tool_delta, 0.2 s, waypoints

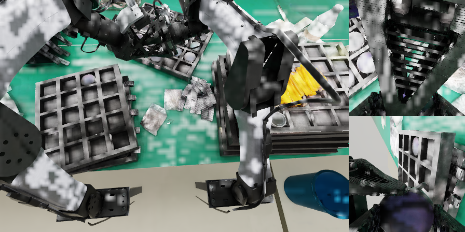R -78 365 383, -91 35 -22, 34 94 11, 48. L -90 359 376, 60 73 31, 45 1 -89, 48. Camera 547, 3 92 39, 100 -3 0

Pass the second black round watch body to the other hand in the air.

R500500500500500500540 L500500500500500500498
